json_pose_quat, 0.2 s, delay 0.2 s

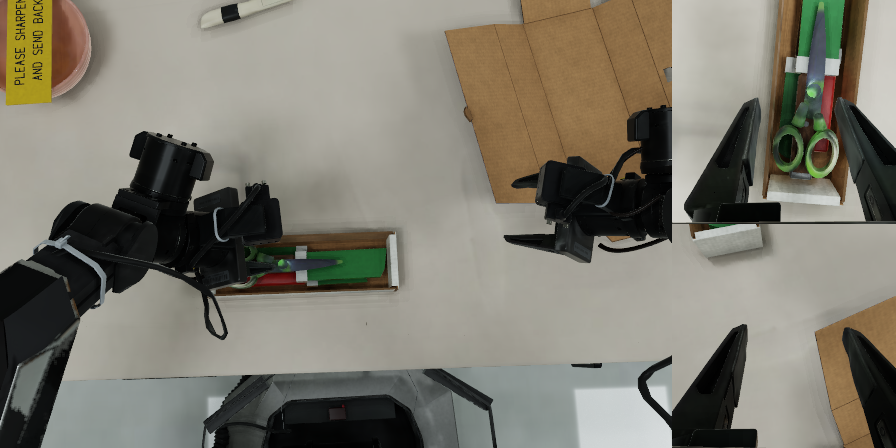R 351 -214 125, 18 69 -70, 97 -26 0, 54. L 338 82 96, 3 -59 -81, -100 -7 2, 47. Camera 202 5 909, 19 -1 -98, -7 -100 0
{"right": {"position": [0.351, -0.214, 0.125], "rotation": [0.237, -0.733, -0.560, -0.305], "gripper": 0.054}, "left": {"position": [0.338, 0.082, 0.096], "rotation": [0.218, 0.696, -0.647, 0.221], "gripper": 0.047}}

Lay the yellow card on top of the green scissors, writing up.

{"right": {"position": [0.351, -0.215, 0.125], "gripper": 0.055}, "left": {"position": [0.413, 0.167, 0.111], "rotation": [0.141, 0.834, -0.485, 0.223], "gripper": 0.060}}
